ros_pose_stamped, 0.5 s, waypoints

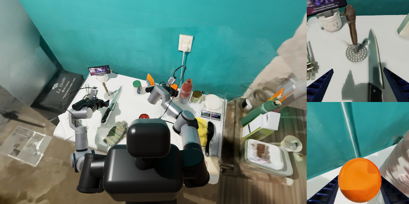R 623 -216 80, 61 -54 -58, -66 -75 0, 72. L 533 327 101, 77 -21 -60, -27 -96 -1, 103. Camera -122 -38 1167, 50 -1 -87, -2 -100 0
right_pose: {position: {x: 0.6226, y: -0.2156, z: 0.0802}, orientation: {x: 0.831, y: -0.314, z: 0.429, w: 0.163}}
right_gripper: {position: 0.0716}
left_pose: {position: {x: 0.5329, y: 0.3271, z: 0.1012}, orientation: {x: 0.887, y: -0.123, z: 0.442, w: 0.057}}
left_gripper: {position: 0.1034}

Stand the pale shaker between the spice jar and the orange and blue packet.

right_pose: {position: {x: 0.6230, y: -0.2127, z: 0.0827}, orientation: {x: 0.830, y: -0.314, z: 0.432, w: 0.161}}
right_gripper: {position: 0.0732}
